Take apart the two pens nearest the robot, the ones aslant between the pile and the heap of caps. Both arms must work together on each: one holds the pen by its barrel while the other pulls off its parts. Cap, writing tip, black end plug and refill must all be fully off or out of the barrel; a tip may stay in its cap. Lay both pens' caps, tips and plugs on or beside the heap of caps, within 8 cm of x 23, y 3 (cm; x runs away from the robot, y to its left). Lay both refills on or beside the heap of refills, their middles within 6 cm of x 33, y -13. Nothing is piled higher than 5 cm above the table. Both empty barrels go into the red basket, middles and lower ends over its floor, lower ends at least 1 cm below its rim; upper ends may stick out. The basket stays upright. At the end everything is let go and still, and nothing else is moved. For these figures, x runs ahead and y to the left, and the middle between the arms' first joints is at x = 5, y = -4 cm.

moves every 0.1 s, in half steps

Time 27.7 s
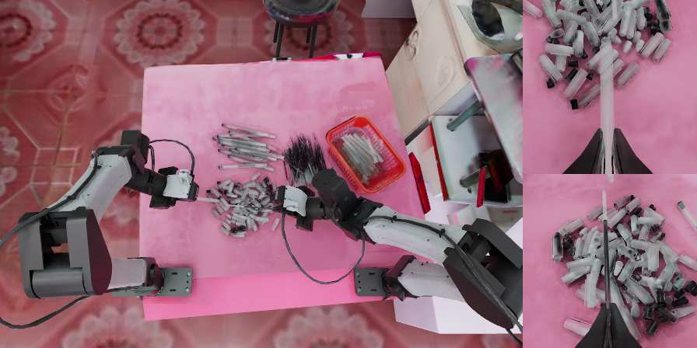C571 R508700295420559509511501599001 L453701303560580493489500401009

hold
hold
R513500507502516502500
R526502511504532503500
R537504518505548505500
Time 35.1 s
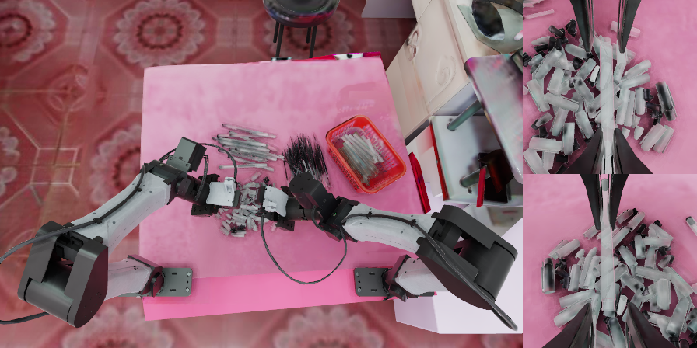C571 R496702296421560511513499599026 L479700298560579492489499401009

R475494501
R475494503
R473494503
R473492503
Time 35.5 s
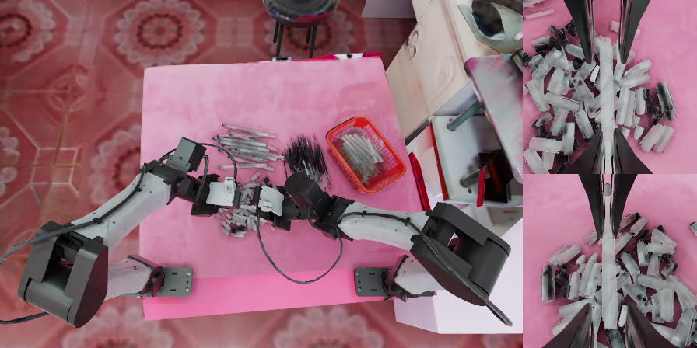C571 R494702296421560510512499599026 L479700298560579492489499401009

R479492502
R483492503
R487494502
R487494502
R487494502
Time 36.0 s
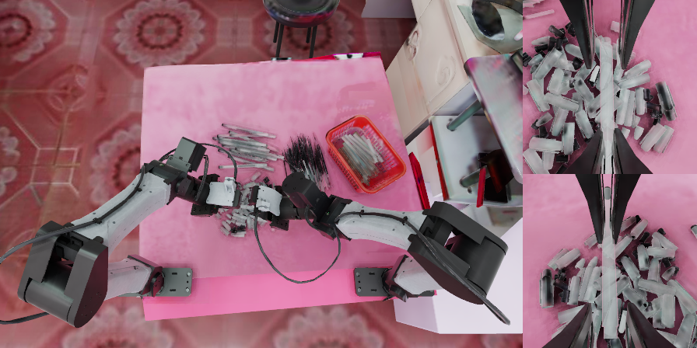C571 R493702296421560510512499599026 L479700298560579492489499401009

R487494502
R490494500
R494496499
hold
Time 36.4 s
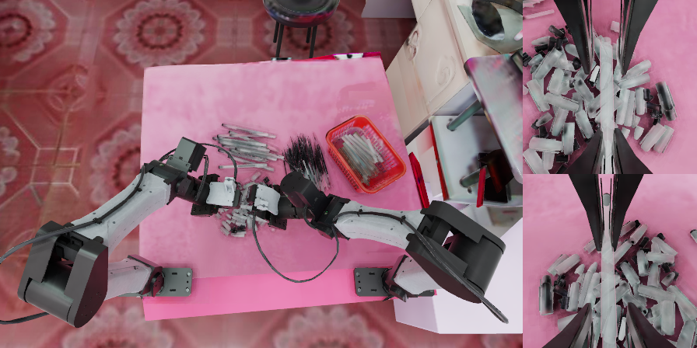C571 R492701296420559510513499599026 L479700298560579492489499401009

hold
hold
R500500498498498500474
R500500498498500500474
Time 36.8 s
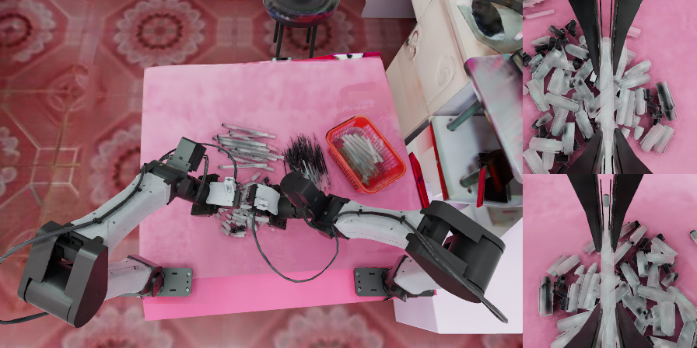C571 R491701296420559510513500599009 L479700298560579492489499401009

R500500498498500500491
R500500498498500500493
R500500498498500500493
R500500498498500500493
L500502500500500500521
L500502500500500500521
L502500500500500500516
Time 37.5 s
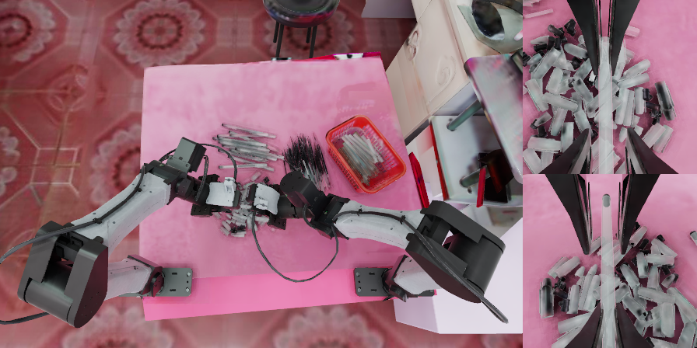C571 R491701296420559510513500599009 L479701298560579492489498401028

hold
R502502498
R502502498
R523502496 L502500502
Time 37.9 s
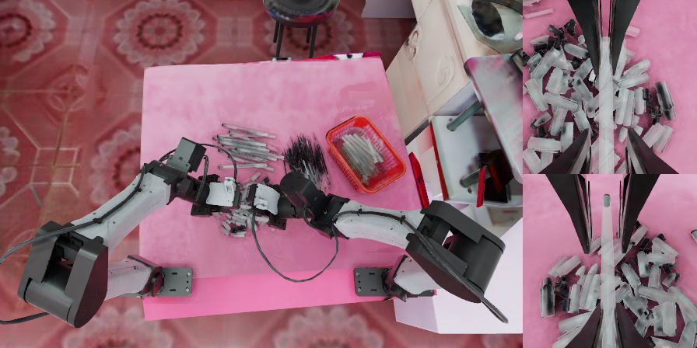C571 R491701296420559510513501599009 L479701298560579492489498401028

R544500494 L502502502
R558498493
R562496494
R554496496
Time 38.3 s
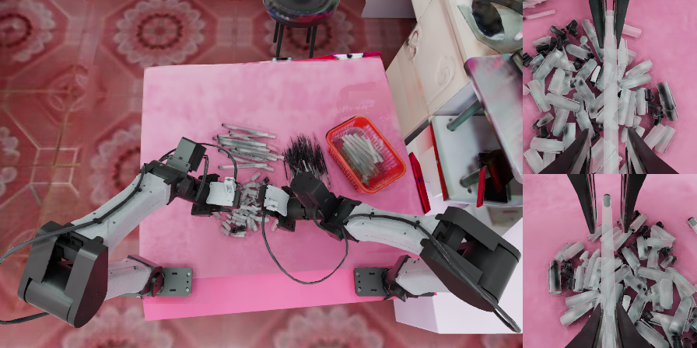C571 R498700295420559509513502599009 L479700298560579492489499401028

R538500495 L500504500
R534504492 L500504498
R532504494 L498504498
R534502494 L498504498
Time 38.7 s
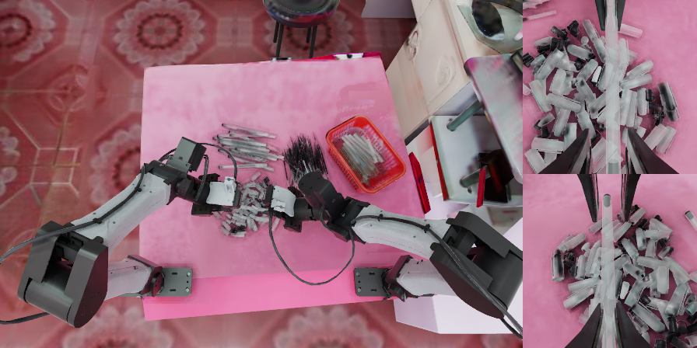C571 R501700294420559509513502599009 L479700299561579493489499401028

R533502496 L498506498
R532502494 L498504498
R532504494 L498504498
R530506494
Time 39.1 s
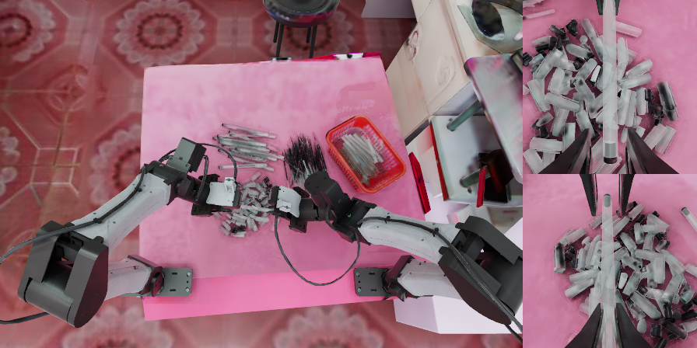C571 R504700294420559509513502599009 L479701298560579492489499401028

R524506494
R519506496
R515504497
R515504497
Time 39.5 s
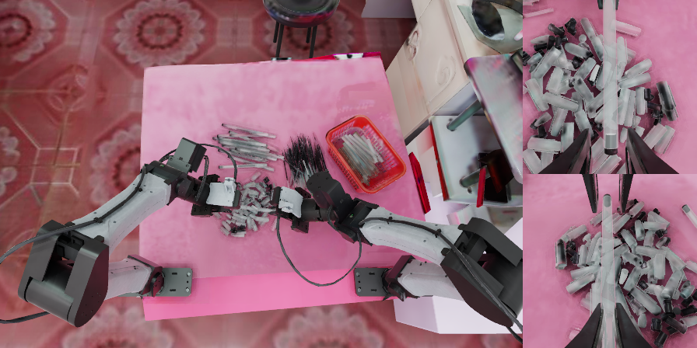C571 R505700294420559509512502599009 L479701298560579492489499401028

R515504499
R515504499
R513502498
R506502499
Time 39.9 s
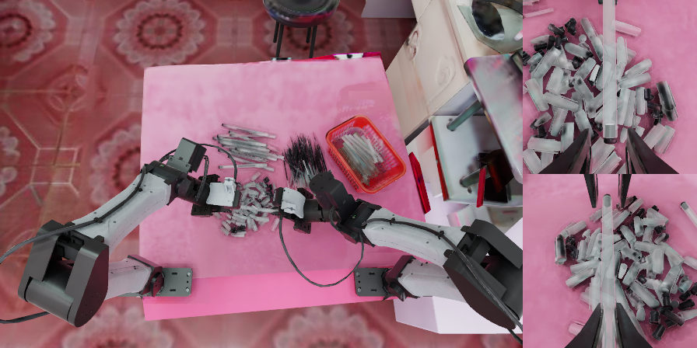C571 R507700294420559509512501599009 L479701298560579492489499401028

hold
hold
hold
L500500500500500500480
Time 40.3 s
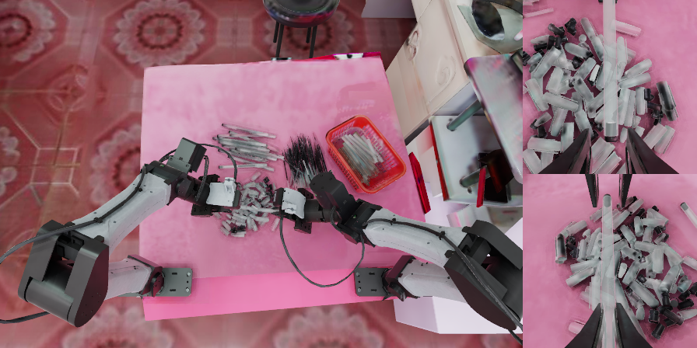C571 R507700294420559509512501599009 L479701298560579492489499401023

L500500500500500500480
L500500500500500500490
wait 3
R505502497 L495500503
R511500496 L489500504
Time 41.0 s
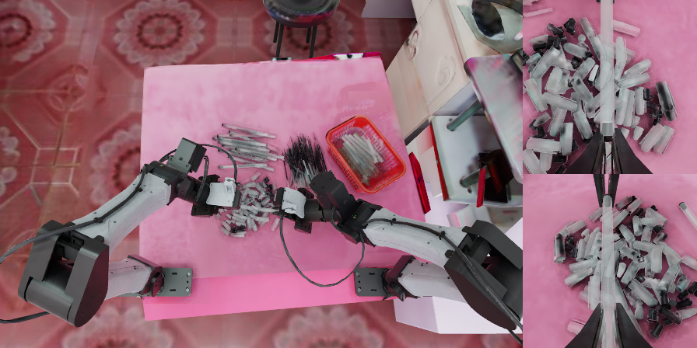C571 R507700294420559510512500599009 L479701298560579492488498401008

R513500496 L489500502
R517500495 L483502503
R521502496 L475504503
R521504496 L473506505501498506500
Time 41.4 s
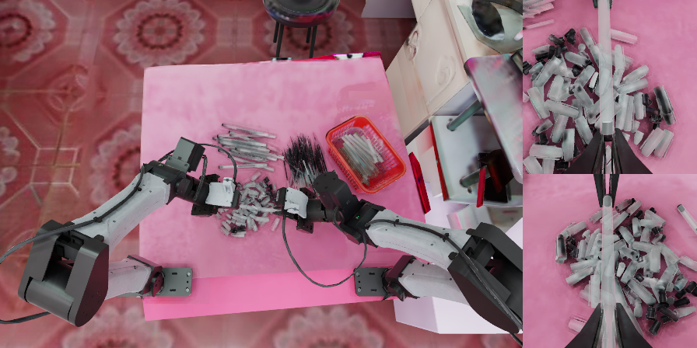C571 R508699294419558510512500599009 L480700298564576491486500401008

R520506494 L473508505500496508500
R517510495 L471512504500494512500
R517510495 L468514506499494514500
R515512495 L468514506499494514500
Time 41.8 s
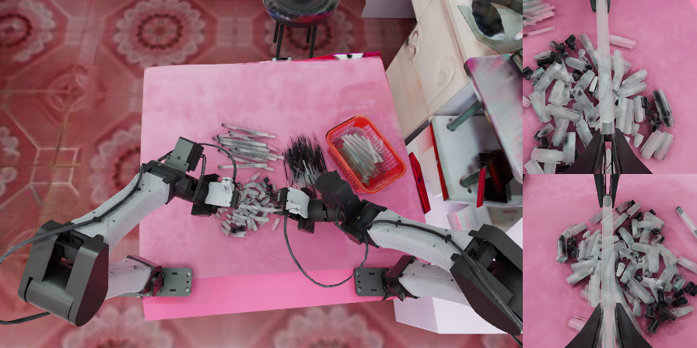C571 R508698294418557510512499599009 L480699298566575490485500401008

R515512495 L468516506499492516500
R515512495 L469516504499492516500
R515514495497500495493 L469518504498492518500
R515514495497500495493 L469518504498492518500
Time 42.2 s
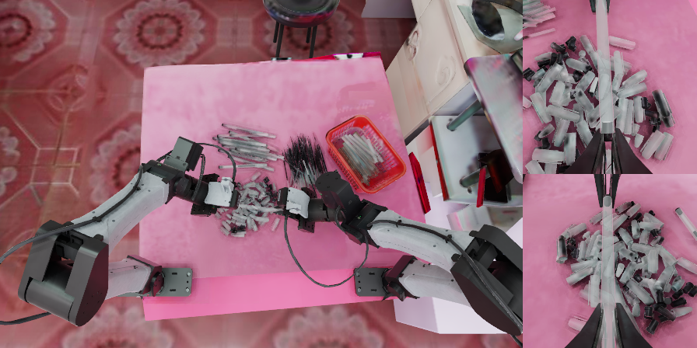C571 R508698294418557510511499599009 L480699298566574490485500401008

R516514493497500495493 L468518506500492518500
R514514493495500495493 L468518506500492518500
R513514494495502493493 L468518506500492518500
R513512494495502493493 L468518506500492518500
R514514493495502493493 L468518506500492518500
R507514495495502493493 L475518505500492518500
R501514496495502493493 L481516504500492518500
R501514496495502493493 L483516505500492518500
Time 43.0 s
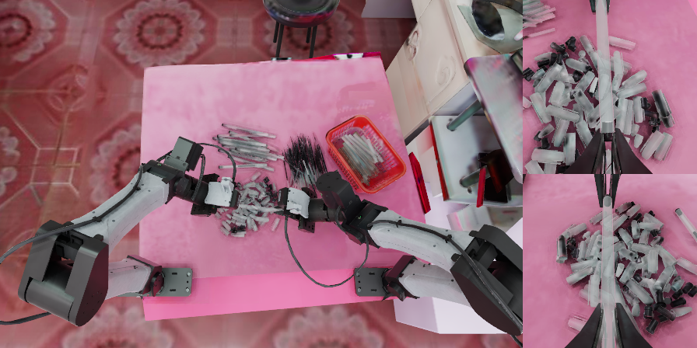C571 R509698294418556510511499599009 L480699298566574490485500401008

R495514497495502493493 L487516504500492518500
R490512500497502495493 L493516505501494516500
R487512502497502495493 L495514505501494515500
R489508504 L493510505502494511509
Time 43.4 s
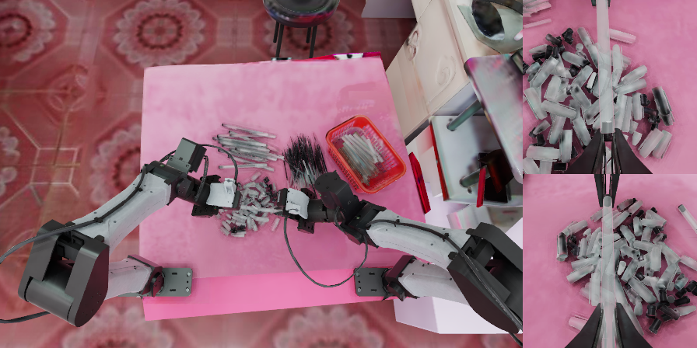C571 R508700294419557509511500599009 L480700297562578491486499401010

R491506504 L491506502500496508509
R491502504 L492504500501496506518
R489498506 L496498497500498500512
R489498506 L501496496498498498506
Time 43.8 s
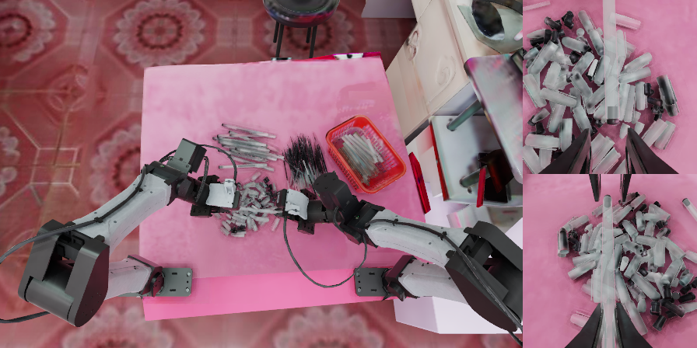C571 R509701293420559508511501599009 L478702298558581492488499401028

R488494508 L503492496
R490492510 L507490497
R494492509 L507490497
R497496505 L507490497
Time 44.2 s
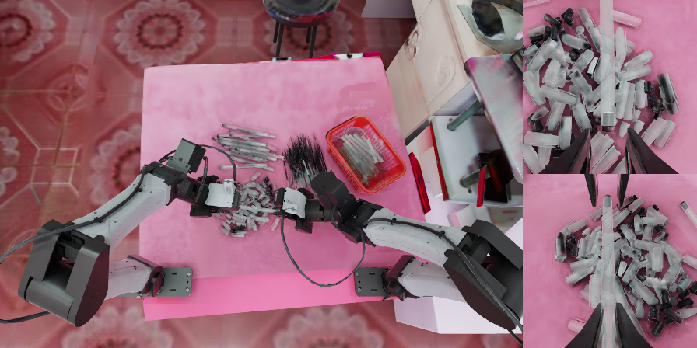C571 R507700294420559509512501599009 L477702298558581492489499401028

L507490497
L507490497
L507492497
L507494497
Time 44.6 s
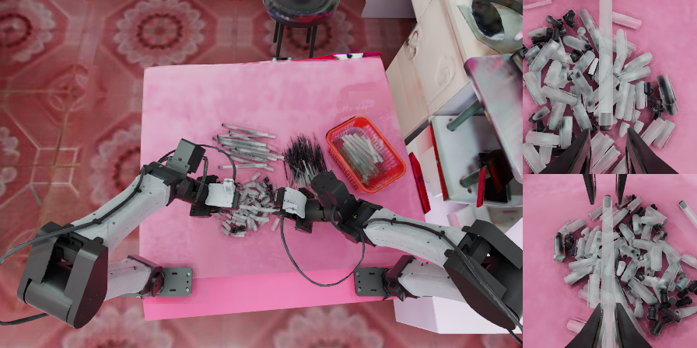C571 R507700294420559510512501599009 L478702298559581493489499401028

L507496497
L505496497
L504498499
hold
